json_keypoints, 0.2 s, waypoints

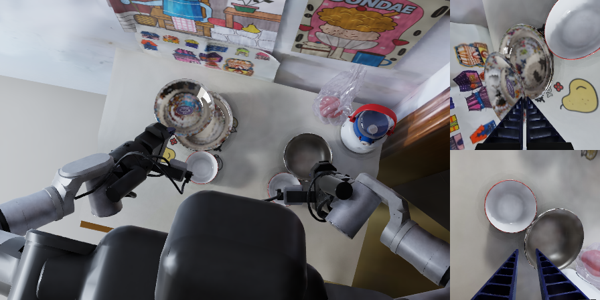R 279 -193 74, 19 27 -94, 93 26 26, 27. L 333 165 86, 58 -38 -72, -70 22 -68, 6. Camera 99 -12 1435, 16 3 -99, 19 -98 0
{"right": {"points": [255.9, -225.1, 187.2, 256.8, -198.7, 67.8, 300.7, -186.6, 80.1]}, "left": {"points": [262.4, 210.4, 171.7, 323.3, 167.9, 76.6, 341.8, 162.2, 94.6]}}

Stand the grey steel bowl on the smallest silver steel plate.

{"right": {"points": [256.2, -225.1, 187.3, 256.4, -198.8, 67.7, 301.5, -186.4, 80.3]}, "left": {"points": [255.4, 182.1, 167.6, 318.7, 138.6, 74.8, 332.6, 134.2, 88.5]}}
